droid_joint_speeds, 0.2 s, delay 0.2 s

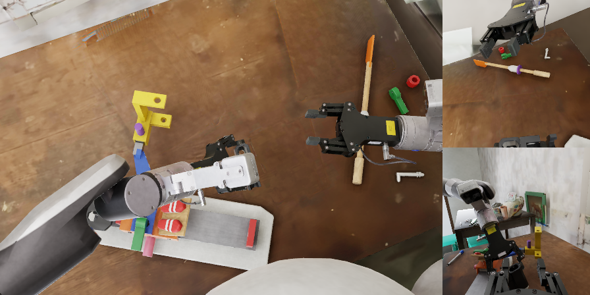R joints -47 52 26 -108 64 -15 63, 306 -243 258, 47 88 9, 88 -46 -8, 40. L joints -75 32 95 -107 -42 25 -22, 329 -120 166, 4 -77 -64, -95 17 -28, 59. Camera 154 5 979, 25 -12 -96, -44 -90 0

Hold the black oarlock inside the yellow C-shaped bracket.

[0.84, 0.31, -0.92, 0.39, -0.29, -0.46, 0.04, 0.14, 0.00, 0.00, 0.00, 0.00, 0.00, 0.00, 0.00, 0.75]
